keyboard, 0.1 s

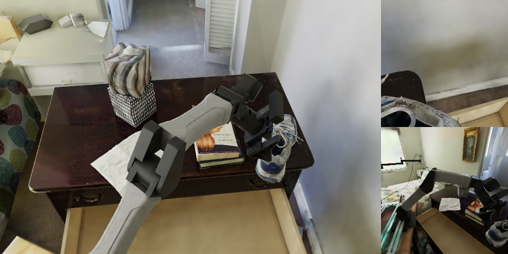R 220 734 585, 78 61 -11, -15 2 -99, 74. Camera 860, 0 74 67, 100 0 0

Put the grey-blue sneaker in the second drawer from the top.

> d3 f5 s1
